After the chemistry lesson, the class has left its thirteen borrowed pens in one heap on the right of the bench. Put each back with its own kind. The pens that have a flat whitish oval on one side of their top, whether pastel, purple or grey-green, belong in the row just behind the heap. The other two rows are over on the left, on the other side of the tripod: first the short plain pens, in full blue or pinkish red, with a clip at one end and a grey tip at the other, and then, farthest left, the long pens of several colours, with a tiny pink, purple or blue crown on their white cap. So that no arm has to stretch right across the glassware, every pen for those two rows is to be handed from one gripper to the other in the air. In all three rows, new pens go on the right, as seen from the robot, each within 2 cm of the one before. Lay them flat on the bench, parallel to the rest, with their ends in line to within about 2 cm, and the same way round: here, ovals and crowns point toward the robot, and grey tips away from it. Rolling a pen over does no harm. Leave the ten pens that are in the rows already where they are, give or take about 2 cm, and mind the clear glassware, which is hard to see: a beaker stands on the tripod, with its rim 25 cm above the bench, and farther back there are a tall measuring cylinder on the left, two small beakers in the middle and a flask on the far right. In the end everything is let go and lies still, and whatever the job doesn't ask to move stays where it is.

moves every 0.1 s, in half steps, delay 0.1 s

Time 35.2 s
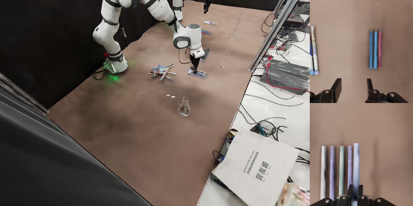C554 R564702461514599493449501414009e462567483 L618671651500600501445500416043e544541720

R508526493
R506516496
R505504498
R501496498
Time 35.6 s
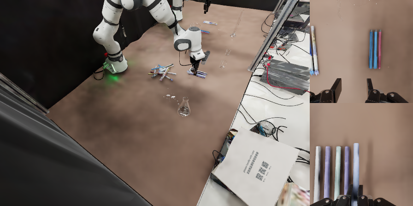C554 R565706460514599491450499414009e464570483 L618671651500600501445501416043e544541720

R498492499
R496494500
R495496502
R493496501
